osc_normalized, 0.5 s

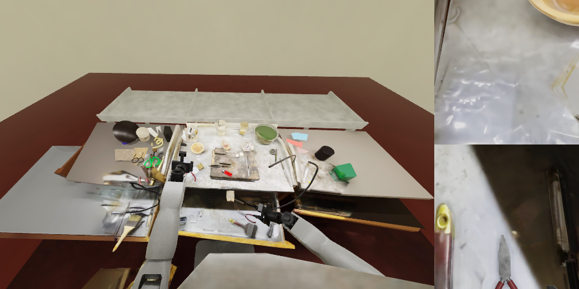R 321 -192 204, 31 64 -71, 90 -45 -1, 40. L 598 292 380, 77 10 -63, -1 -99 -16, 89. Base. Camera 160 60 1114, 63 0 -77, 0 -100 0

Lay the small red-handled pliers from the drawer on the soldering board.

[-0.032, -0.033, -0.314, -0.015, -0.003, 0.019, 0.09, 0.000, 0.000, 0.000, 0.000, 0.000, 0.000, -0.98, 0.000, 0.000, 0.000]
